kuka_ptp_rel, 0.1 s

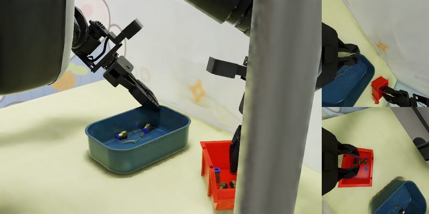R joints -52 -43 71 -80 16 -25 88, 354 -213 46, -34 5 -94, 50 85 -14, 36. L joints 6 20 -11 -120 -7 55 -42, 416 117 59, 46 -55 -70, -71 -70 8, 6. Camera -210 -628 498, 60 69 -41, 76 -65 0

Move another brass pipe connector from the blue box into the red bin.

R: PTP_REL {A1 -1.31, A2 -0.53, A3 -1.31, A4 -1.85, A5 -2.75, A6 1.91, A7 2.33}
R: GRIP(36.1)
L: GRIP(1.3)
